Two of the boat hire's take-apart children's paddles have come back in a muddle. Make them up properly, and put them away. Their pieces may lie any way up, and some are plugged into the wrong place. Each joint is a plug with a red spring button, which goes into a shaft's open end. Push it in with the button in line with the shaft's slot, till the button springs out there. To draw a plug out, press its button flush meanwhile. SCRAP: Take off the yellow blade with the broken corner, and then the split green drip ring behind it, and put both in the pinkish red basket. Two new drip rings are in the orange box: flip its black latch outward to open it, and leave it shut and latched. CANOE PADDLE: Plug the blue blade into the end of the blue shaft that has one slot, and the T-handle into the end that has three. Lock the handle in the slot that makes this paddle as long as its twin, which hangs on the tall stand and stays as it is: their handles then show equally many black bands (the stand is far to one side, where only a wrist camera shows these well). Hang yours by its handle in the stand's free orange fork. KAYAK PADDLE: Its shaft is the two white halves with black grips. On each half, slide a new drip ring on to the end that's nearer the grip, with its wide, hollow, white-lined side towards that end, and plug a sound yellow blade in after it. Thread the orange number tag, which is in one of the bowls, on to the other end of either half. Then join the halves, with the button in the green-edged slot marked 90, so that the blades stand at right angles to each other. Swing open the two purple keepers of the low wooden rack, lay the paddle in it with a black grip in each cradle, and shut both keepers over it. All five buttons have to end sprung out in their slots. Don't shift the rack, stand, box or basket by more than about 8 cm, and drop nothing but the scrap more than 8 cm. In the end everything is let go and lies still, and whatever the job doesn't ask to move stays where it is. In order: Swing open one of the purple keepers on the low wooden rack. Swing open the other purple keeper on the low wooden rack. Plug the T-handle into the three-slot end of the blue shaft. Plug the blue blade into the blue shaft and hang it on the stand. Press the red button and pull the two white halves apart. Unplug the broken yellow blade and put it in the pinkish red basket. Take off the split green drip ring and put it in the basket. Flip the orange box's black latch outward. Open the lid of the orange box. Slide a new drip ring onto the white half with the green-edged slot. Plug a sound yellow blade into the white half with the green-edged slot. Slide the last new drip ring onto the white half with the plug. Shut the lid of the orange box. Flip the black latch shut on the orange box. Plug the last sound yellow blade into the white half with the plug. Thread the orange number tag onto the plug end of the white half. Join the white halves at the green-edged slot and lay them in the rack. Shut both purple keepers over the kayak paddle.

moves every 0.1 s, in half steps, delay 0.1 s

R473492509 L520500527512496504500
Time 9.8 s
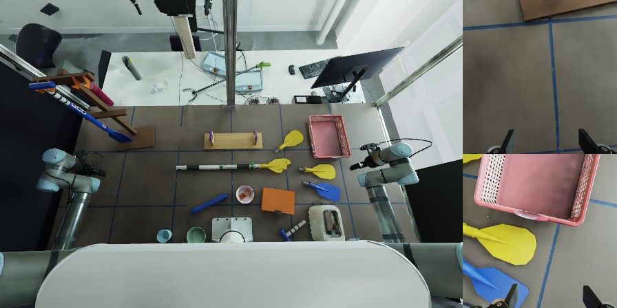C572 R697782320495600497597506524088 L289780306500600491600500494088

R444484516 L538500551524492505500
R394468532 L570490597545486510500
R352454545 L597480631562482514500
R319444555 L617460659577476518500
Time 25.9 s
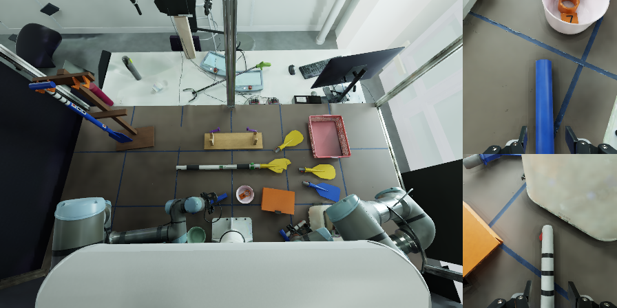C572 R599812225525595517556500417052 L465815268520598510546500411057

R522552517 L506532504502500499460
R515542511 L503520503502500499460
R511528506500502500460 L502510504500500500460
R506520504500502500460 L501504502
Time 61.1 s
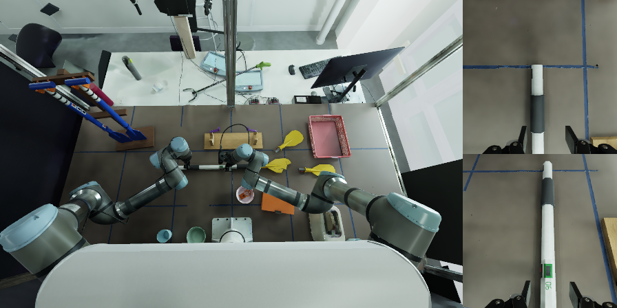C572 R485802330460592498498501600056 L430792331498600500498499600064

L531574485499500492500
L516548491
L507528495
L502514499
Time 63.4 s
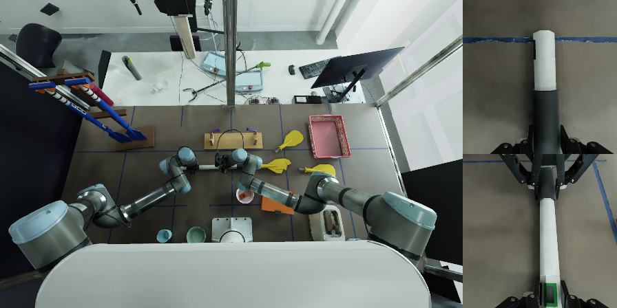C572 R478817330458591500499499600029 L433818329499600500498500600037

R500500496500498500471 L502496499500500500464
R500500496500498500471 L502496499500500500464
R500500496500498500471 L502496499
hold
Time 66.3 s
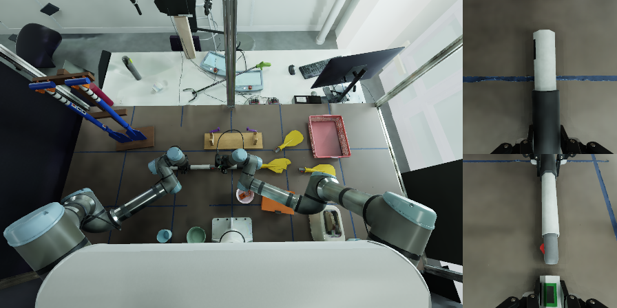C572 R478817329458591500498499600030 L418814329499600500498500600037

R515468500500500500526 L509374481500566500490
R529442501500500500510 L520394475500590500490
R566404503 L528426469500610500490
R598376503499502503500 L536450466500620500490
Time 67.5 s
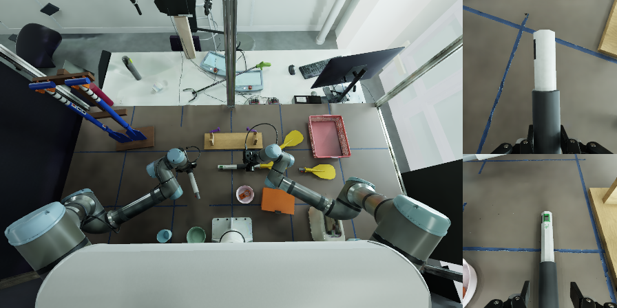C572 R522801330452588499499500600059 L428795319500600500596500529037

R725502501501500513500 L549498462500632500490
R706502502500500511500 L549498462500632500490
R667500501499500509500 L549500461500632500490
R634500501500500506500 L549500461500632500490
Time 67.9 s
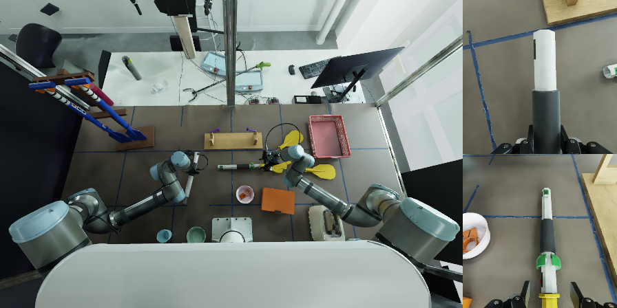C572 R552801330447585499499500600059 L434795314500600500595500468037

R591502501 L549502461500632500490
R557502502 L551504460500632500490
R533502502 L553508461500630500490
R518500501 L555512460500626500490
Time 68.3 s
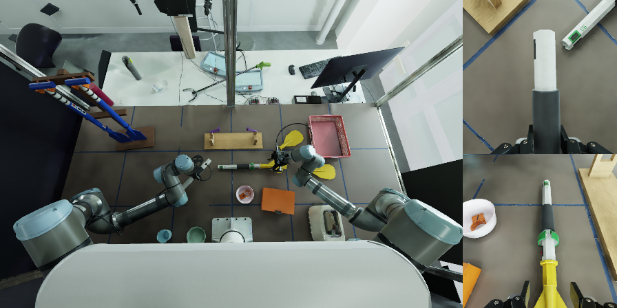C572 R563801330446584499499500600059 L440795310500600500564500423037

R509500501 L557520459500620500490
R505500502 L561528458500614500490
L566552456500590500490
L571574456500570500490
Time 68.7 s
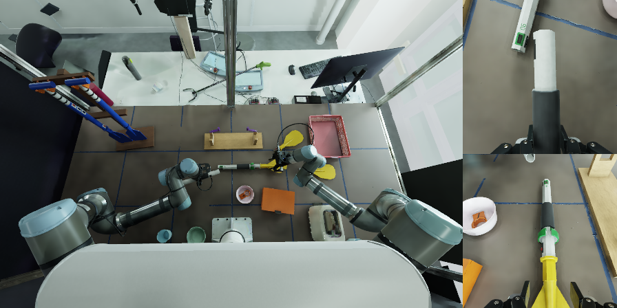C572 R564801331446584499499500600059 L446798305500600500520500402037

L568588461500544500490
L564594465500526500490
L548590474500514500490
L534582482500508500490
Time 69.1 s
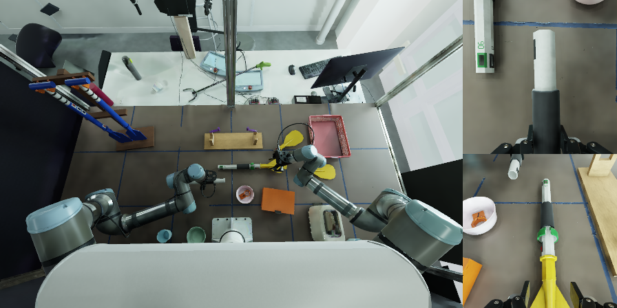C572 R564801331446584499499500600059 L454808301500600500502500400037

L521566487
L512552493
L508534494
L505520496
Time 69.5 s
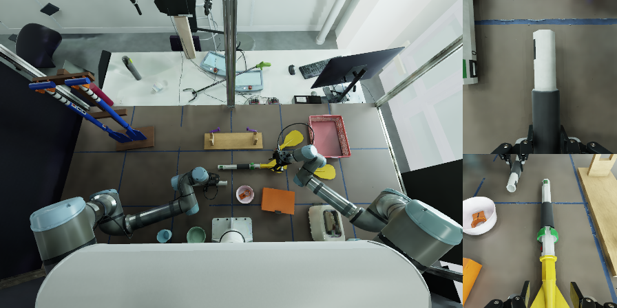C572 R564801331446584499499500600059 L456816300500600500500500400037

L505510496
L503506497
L504502498
L504502498
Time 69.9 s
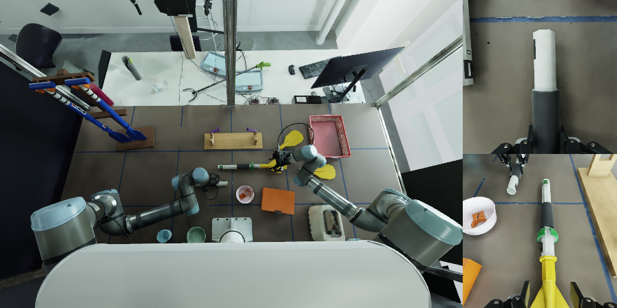C572 R564801331446584499499500600059 L456817300500600500500500400037

L504500498
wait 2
L500500500500500500520
R499500498499500503500 L500498500500500500520
L500498500500500500520
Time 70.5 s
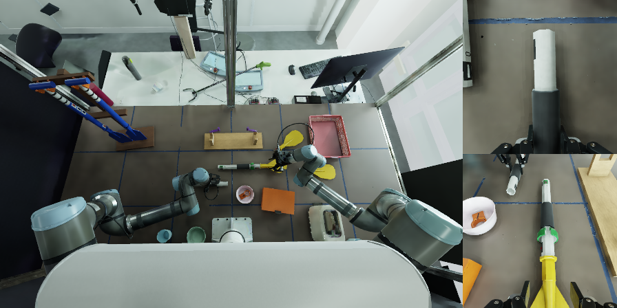C572 R564801331446584499499500600059 L457817299500600500500500400037

L500496500500500500520
L500468500500500500514
L500438500
L510390504501500497500
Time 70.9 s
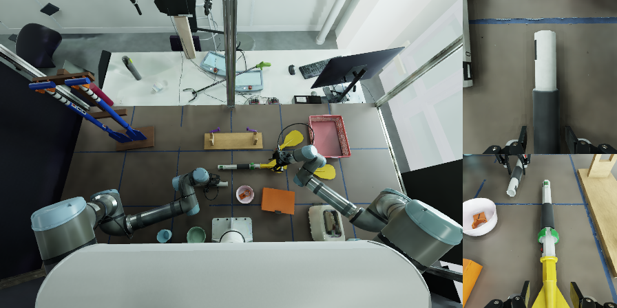C572 R564801330445583499499501600059 L457816299500600500500500400057

L520352511500500496500
L571368536500498485500
L616396556500498474500
L658438576500498463500
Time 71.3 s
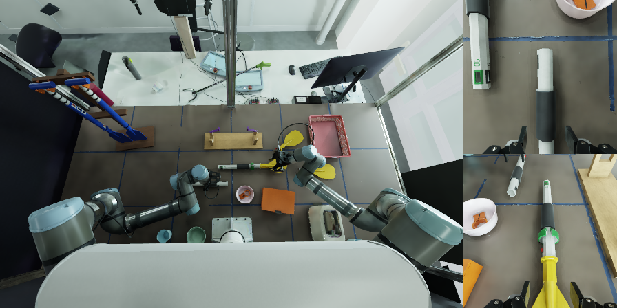C572 R564801330445583499499501600059 L462800301503600500500500400057

L686468590500498459500
L700490598501498454500
L708500601501498454500
L712506601500500452500
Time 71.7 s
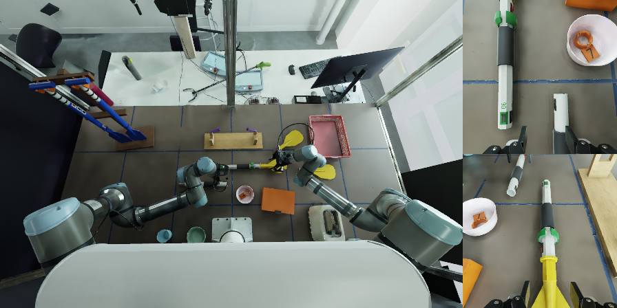C572 R564801331445583499499501600059 L481797310519598500501500400057

L712508601501500454500
L714510594500500459500
L714512585500500463500
L700514567500498474500
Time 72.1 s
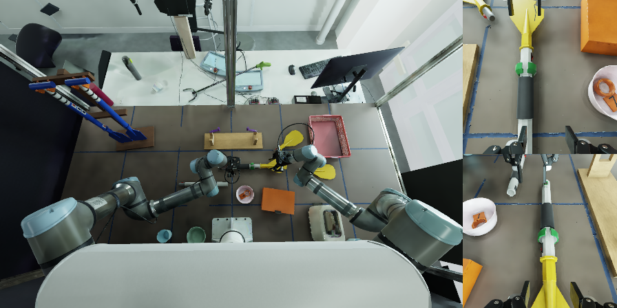C572 R564801331445583499499501600059 L507799322537593500501500400057

L685514552499498483500
L650512534501500491500
L622512519
L581508512
